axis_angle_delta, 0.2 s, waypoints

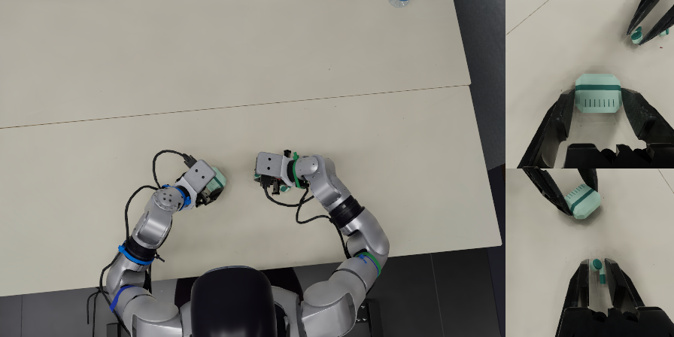R 300 -63 26, 13 70 -70, 98 -19 -1, 17. L 299 46 26, 39 -58 -72, -82 -57 2, 54. Camera 91 -23 1089, 21 -3 -98, -11 -99 0

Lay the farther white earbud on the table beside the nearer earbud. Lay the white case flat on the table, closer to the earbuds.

right position: -0.1 0.4 -0.7; rotation: 0.04 0.00 1.00 1.6; gripper: 0.0
left position: 0.0 -0.4 -0.7; rotation: 0.01 -0.05 -1.00 0.4; gripper: 3.0
